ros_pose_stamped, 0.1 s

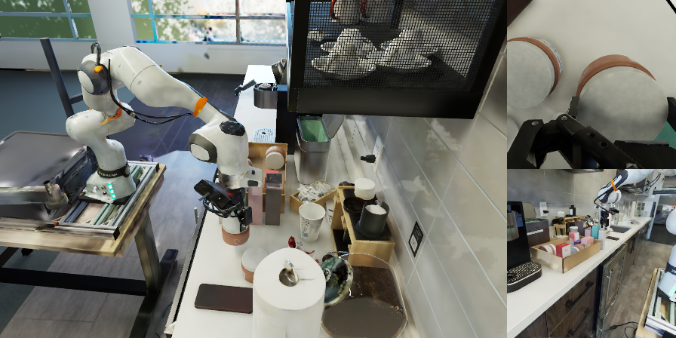R 572 -324 120, -2 -1 -100, -75 66 0, 84. Camera 729 -1108 862, -10 83 -55, 99 12 0
pose: {position: {x: 0.5721, y: -0.3245, z: 0.1200}, orientation: {x: 0.412, y: -0.911, z: 0.002, w: 0.010}}
gripper: {position: 0.0838}

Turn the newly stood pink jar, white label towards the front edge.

pose: {position: {x: 0.6140, y: -0.3144, z: 0.1202}, orientation: {x: 0.489, y: -0.872, z: -0.003, w: 0.000}}
gripper: {position: 0.0442}
